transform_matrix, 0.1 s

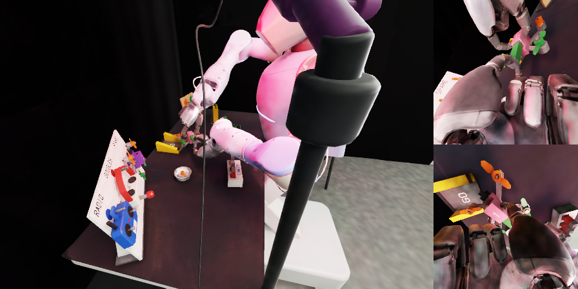R 494 3 100, 14 -19 -97, -86 -51 -2, 27, tips -51 -71 199, -48 -107 199, -28 -75 101, -8 -76 93, 11 -84 84. L 452 77 105, 65 -76 -10, -6 8 -100, 15, tips -44 84 192, -44 106 191, -28 79 96, -7 80 91, 13 87 82. Camera 236 816 597, 12 -82 -55, -99 -15 0
right matrix: 0.495 -0.857 0.142 0.494 -0.835 -0.514 -0.195 0.003 0.240 -0.022 -0.971 0.100; gripper: 0.027; thumb: -0.051 -0.071 0.199; index: -0.048 -0.107 0.199; middle: -0.028 -0.075 0.101; ring: -0.008 -0.076 0.093; little: 0.011 -0.084 0.084
left matrix: -0.762 -0.056 0.645 0.452 -0.647 0.079 -0.758 0.077 -0.008 -0.995 -0.096 0.105; gripper: 0.015; thumb: -0.044 0.084 0.192; index: -0.044 0.106 0.191; middle: -0.028 0.079 0.096; ring: -0.007 0.080 0.091; little: 0.013 0.087 0.082

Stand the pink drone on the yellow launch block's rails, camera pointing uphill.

right matrix: 0.495 -0.857 0.141 0.493 -0.835 -0.514 -0.194 0.003 0.239 -0.022 -0.971 0.100; gripper: 0.019; middle: -0.028 -0.074 0.101
left matrix: -0.762 -0.055 0.645 0.453 -0.647 0.080 -0.758 0.074 -0.010 -0.995 -0.097 0.105; gripper: 0.006; thumb: -0.044 0.083 0.192
